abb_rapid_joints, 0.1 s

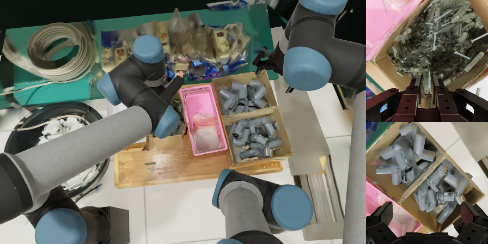R joints -203 -116 115 -89 -90 17, 335 -309 306, -1 0 -100, -65 -76 1, 85. L joints -231 -84 117 -124 -90 81, 404 29 128, 0 0 -100, -75 66 0, 13. Camera -9 -24 933, 37 -2 -93, -10 -99 -1
T_ROB_R: MoveAbsJ [-203.5,-115.5,115.1,-88.9,-90.0,17.2], vmax, fine, tool0;
T_ROB_R: g_MoveTo 85.0;
T_ROB_L: MoveAbsJ [-230.6,-83.6,117.3,-123.6,-90.0,80.8], vmax, fine, tool0;
T_ROB_L: g_MoveTo 13.4;

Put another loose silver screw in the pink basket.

T_ROB_L: MoveAbsJ [-230.0,-84.1,118.0,-123.8,-90.0,82.1], vmax, fine, tool0;
